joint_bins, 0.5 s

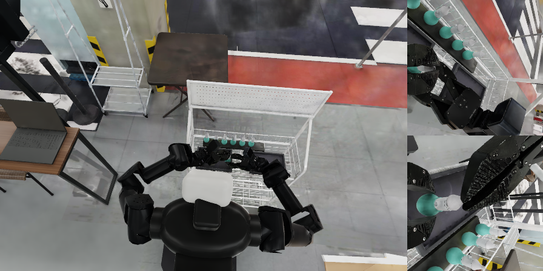R joints -9 -46 24 -108 -21 30 42, 448 -123 101, 34 73 -59, 91 -43 0, 37. L joints -40 30 -54 -117 57 53 10, 442 -116 191, 42 -72 -56, -86 -52 2, 6. Camera -101 12 1335, 50 2 -87, 7 -100 2

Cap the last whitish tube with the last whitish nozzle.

128 128 128 128 128 128 128 0 106 100 137 149 161 183 156 0
